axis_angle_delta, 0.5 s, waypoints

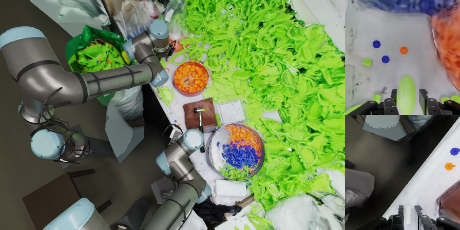R 501 -31 14, 0 0 -100, 81 58 0, 20. L 608 399 14, 0 0 -100, 100 1 0, 39. Camera 408 -39 1121, 9 15 -99, 86 -51 0

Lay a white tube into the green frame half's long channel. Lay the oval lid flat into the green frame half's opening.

right position: -0.2 0.0 -0.2; rotation: -0.10 0.48 0.87 0.1; gripper: 0.0
left position: -0.2 0.1 -0.2; gripper: 0.0
